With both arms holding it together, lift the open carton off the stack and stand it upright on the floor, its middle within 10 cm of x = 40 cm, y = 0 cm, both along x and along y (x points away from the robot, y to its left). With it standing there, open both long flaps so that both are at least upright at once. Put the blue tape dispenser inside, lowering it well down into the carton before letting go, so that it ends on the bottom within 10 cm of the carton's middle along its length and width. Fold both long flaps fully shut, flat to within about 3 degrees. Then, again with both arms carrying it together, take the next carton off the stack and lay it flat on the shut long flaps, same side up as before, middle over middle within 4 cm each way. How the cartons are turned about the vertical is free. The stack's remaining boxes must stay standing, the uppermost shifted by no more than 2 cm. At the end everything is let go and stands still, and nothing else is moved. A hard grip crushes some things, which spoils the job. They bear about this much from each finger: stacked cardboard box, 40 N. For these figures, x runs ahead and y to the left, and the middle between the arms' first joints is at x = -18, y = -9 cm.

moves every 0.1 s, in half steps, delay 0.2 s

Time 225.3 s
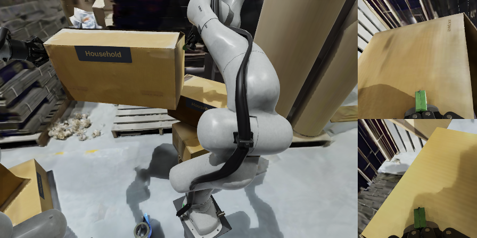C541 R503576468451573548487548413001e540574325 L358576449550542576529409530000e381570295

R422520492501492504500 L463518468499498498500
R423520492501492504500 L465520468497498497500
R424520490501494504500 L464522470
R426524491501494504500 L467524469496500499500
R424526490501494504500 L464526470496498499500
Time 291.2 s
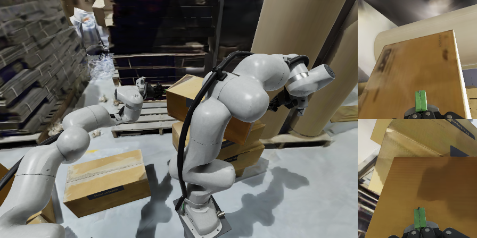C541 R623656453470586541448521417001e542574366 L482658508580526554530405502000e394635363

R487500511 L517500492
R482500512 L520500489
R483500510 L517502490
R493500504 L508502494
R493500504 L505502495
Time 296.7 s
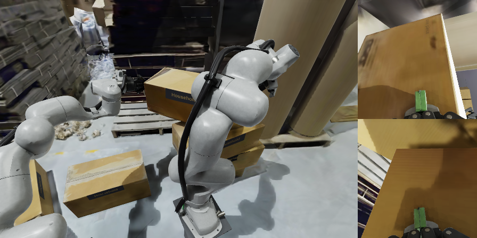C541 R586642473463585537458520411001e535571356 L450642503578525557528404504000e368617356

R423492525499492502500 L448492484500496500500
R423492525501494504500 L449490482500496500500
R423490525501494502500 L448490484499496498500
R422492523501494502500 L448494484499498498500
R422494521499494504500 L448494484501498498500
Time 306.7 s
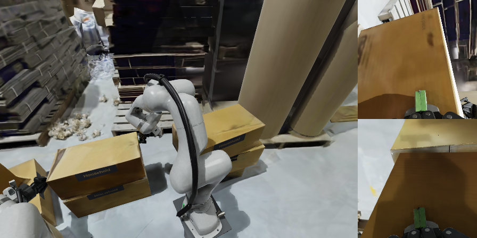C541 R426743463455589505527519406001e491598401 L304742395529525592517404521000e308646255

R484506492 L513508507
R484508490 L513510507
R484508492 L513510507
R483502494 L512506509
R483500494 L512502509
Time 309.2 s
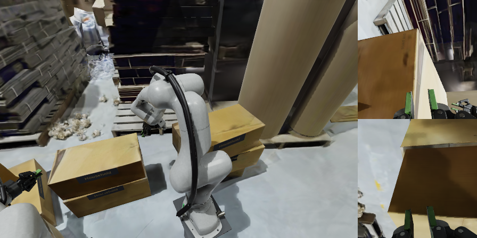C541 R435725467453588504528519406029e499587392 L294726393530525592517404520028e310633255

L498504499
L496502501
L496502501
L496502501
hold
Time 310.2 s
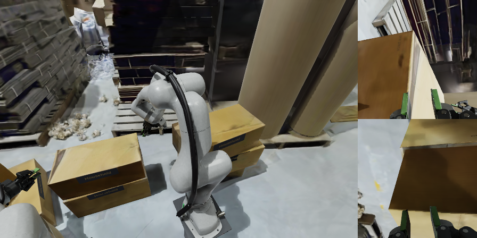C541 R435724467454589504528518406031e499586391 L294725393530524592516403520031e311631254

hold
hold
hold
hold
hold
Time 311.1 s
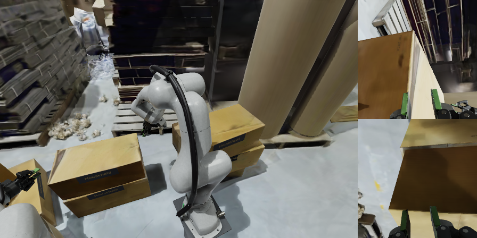C541 R435724467454589504528518406031e499586391 L294725393530524592516403520031e311631254

done
